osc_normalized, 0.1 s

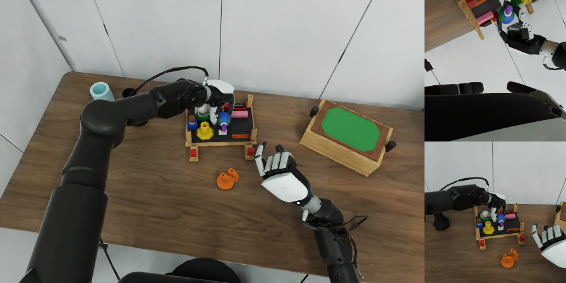R 399 -116 192, 94 28 -20, -16 88 46, 33, tips -56 126 170, -53 178 166, -39 119 98, -57 126 97, -77 128 95. L 555 24 59, -44 -23 -87, 75 -62 -22, 45, tips 58 122 172, 54 187 164, 41 124 102, 57 127 101, 77 129 98. Camera 37 -9 846, 48 6 -88, 13 -99 0

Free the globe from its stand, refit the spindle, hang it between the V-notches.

[0.000, 0.000, 0.000, 0.000, 0.000, 0.000, 0.16, 0.000, 0.000, 0.000, 0.000, 0.000, 0.000, 0.000, 0.000, 0.000, 0.000, 0.000, 0.000, 0.000, 0.000, 0.000, -0.001, -0.002, 0.000, 0.000, 0.000, 0.000, 1.00, 0.000, 0.000, 0.000, 0.000, 0.000, 0.000, 0.000, 0.000, 0.000, 0.000, 0.000, 0.000, 0.000, 0.000, 0.000]
